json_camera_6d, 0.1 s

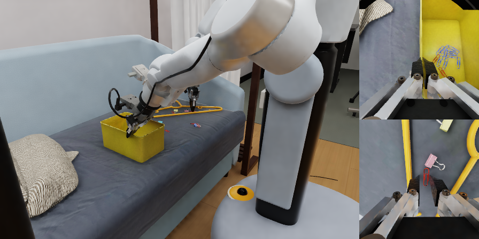R 62 -49 1299, -1 92 39, -24 -38 89, 17. L -168 54 872, -47 60 64, 60 -32 74, 3. Camera 484, 0 -92 -40
{"right": {"position": [0.062, -0.049, 1.299], "rotation": [-0.970, 0.083, -0.226, -0.241, -0.379, 0.894], "gripper": 0.017}, "left": {"position": [-0.168, 0.054, 0.872], "rotation": [-0.648, -0.733, 0.208, 0.596, -0.318, 0.737], "gripper": 0.003}}

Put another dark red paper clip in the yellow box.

{"right": {"position": [0.061, -0.048, 1.303], "rotation": [-0.969, 0.087, -0.229, -0.245, -0.384, 0.890], "gripper": 0.018}, "left": {"position": [-0.169, 0.054, 0.871], "rotation": [-0.648, -0.733, 0.208, 0.596, -0.318, 0.737], "gripper": 0.000}}
